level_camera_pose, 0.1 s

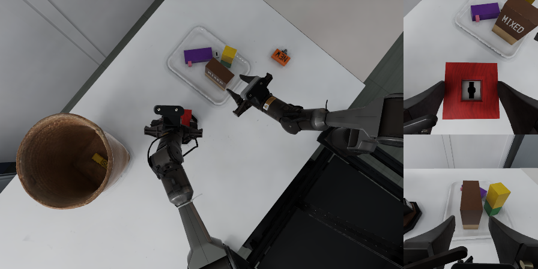R 114 838 223, -64 50 58, 67 0 75, 58. L -78 804 97, 2 87 50, 100 0 -6, 87. Camera 938, 0 100 7, 100 0 0
R529709306436550558567500575058 L481701274502587550600500494087

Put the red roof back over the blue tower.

L481703274503587550600500494100
